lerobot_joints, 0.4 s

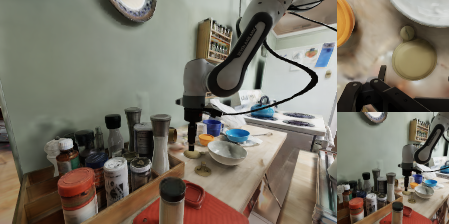R joints 14 19 16 -132 -11 150 3, 449 270 38, -1 0 -100, -58 82 1, 87. Camera 132 689 293, 73 -65 -20, -66 -75 1
{"j1.pos": 13.8, "j2.pos": 19.3, "j3.pos": 16.2, "j4.pos": -131.5, "j5.pos": -11.3, "j6.pos": 150.2, "j7.pos": 2.7, "grip.pos": 100}

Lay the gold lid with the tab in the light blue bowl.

{"j1.pos": 15.1, "j2.pos": 23.1, "j3.pos": 14.8, "j4.pos": -130.9, "j5.pos": -13.3, "j6.pos": 153.1, "j7.pos": 4.5, "grip.pos": 100}
